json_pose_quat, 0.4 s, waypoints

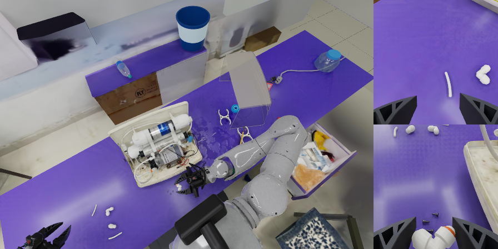R 222 -16 62, 25 82 -51, 96 -27 4, 36. L 341 476 142, 43 -55 -72, -78 -63 2, 49. Camera 82 29 1018, 39 -25 -89, -55 -84 0
{"right": {"position": [0.222, -0.016, 0.062], "rotation": [0.283, -0.688, -0.532, -0.404], "gripper": 0.036}, "left": {"position": [0.341, 0.476, 0.142], "rotation": [0.168, 0.838, -0.395, 0.337], "gripper": 0.049}}

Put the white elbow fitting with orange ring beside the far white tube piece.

{"right": {"position": [0.219, 0.128, 0.059], "rotation": [0.304, -0.667, -0.556, -0.392], "gripper": 0.031}, "left": {"gripper": 0.050}}
